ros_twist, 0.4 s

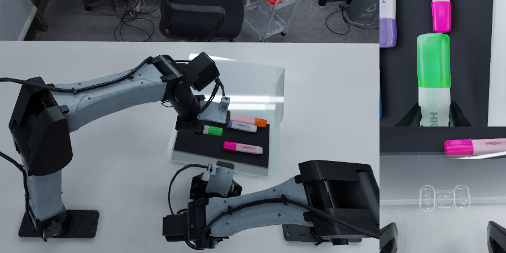R 115 -72 44, 77 -16 -62, -19 -98 1, 79. L 248 -24 100, -2 -33 -94, -99 14 -3, 24. Camera -80 3 712, 48 0 -88, 1 -100 1

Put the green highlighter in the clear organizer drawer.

right_twist: {linear: {x: 0.000, y: 0.000, z: 0.000}, angular: {x: 0.00, y: 0.00, z: 0.00}}
right_gripper: {position: 0.080}
left_twist: {linear: {x: -0.009, y: 0.004, z: -0.132}, angular: {x: 0.00, y: 0.01, z: 0.00}}
left_gripper: {position: 0.000}
